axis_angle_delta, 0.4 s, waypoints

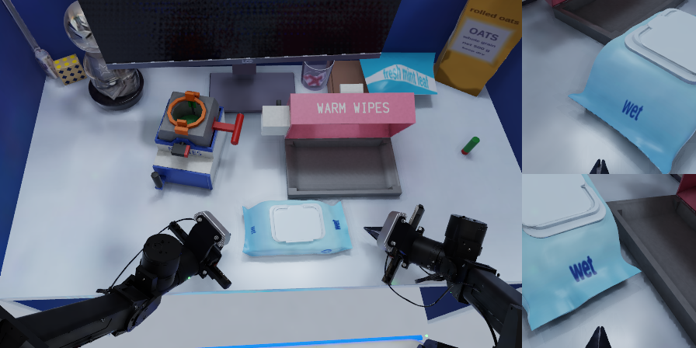R 280 -245 51, 57 69 -45, 82 -53 22, 0. L 277 58 56, 58 -67 -46, -76 -65 -1, 0. Camera 7 20 851, 46 -5 -89, -6 -100 2

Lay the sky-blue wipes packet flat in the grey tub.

right position: 0.7 1.0 -1.7; rotation: 0.71 0.40 0.58 0.1
left position: 0.9 -1.0 -1.7
